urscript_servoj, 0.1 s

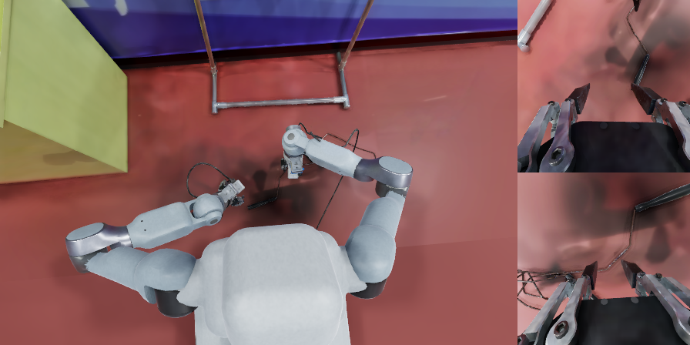R joints -15 57 -56 80 -41 37 -68, 356 -145 84, -16 -2 -99, 0 100 -2, 45. L joints 36 -32 53 -122 -55 42 -28, 280 97 171, 33 -28 -90, -79 -60 -11, 74. Camera 105 20 1434, 18 -2 -98, -8 -100 0
servoj([-0.2603, 0.9932, -0.9787, 1.4030, -0.7131, 0.6434, -1.1944]) # right
rq_move(141) # right
servoj([0.6349, -0.5547, 0.9172, -2.1302, -0.9561, 0.7416, -0.4877]) # left
rq_move(70) # left

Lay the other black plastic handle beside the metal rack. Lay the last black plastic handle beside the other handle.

servoj([-0.1407, 1.0320, -1.1130, 1.3006, -0.7410, 0.8087, -1.0986]) # right
rq_move(126) # right
servoj([0.5001, -0.6422, 1.0945, -2.0743, -1.0089, 0.7432, -0.5195]) # left
rq_move(79) # left
